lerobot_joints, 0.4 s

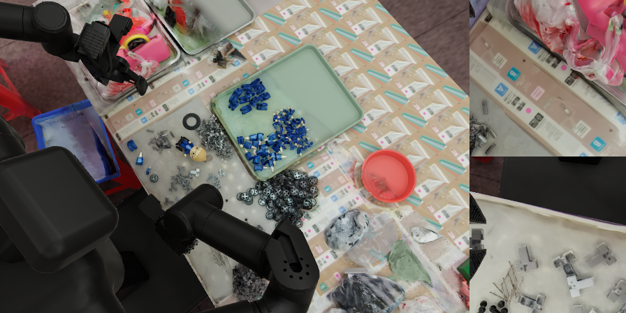R joints 98 -156 -62 -131 -101 68 -39, 161 -84 56, 0 0 -100, 98 19 0, 26. L joints 95 80 75 -131 158 19 69, 254 366 158, 1 -1 -100, 60 -80 2, 108. Camera 245 -191 1117, 15 20 -97, 81 -59 0
{"right_j1.pos": 97.6, "right_j2.pos": -156.0, "right_j3.pos": -61.9, "right_j4.pos": -131.1, "right_j5.pos": -100.5, "right_j6.pos": 67.8, "right_j7.pos": -39.3, "right_grip.pos": 24, "left_j1.pos": 95.0, "left_j2.pos": 80.0, "left_j3.pos": 74.5, "left_j4.pos": -130.9, "left_j5.pos": 157.7, "left_j6.pos": 19.3, "left_j7.pos": 68.6, "left_grip.pos": 100}

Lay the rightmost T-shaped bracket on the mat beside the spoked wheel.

{"right_j1.pos": 96.6, "right_j2.pos": -156.4, "right_j3.pos": -62.3, "right_j4.pos": -131.6, "right_j5.pos": -102.2, "right_j6.pos": 67.8, "right_j7.pos": -39.8, "right_grip.pos": 15, "left_j1.pos": 95.0, "left_j2.pos": 80.0, "left_j3.pos": 74.5, "left_j4.pos": -130.9, "left_j5.pos": 157.7, "left_j6.pos": 19.3, "left_j7.pos": 68.6, "left_grip.pos": 100}
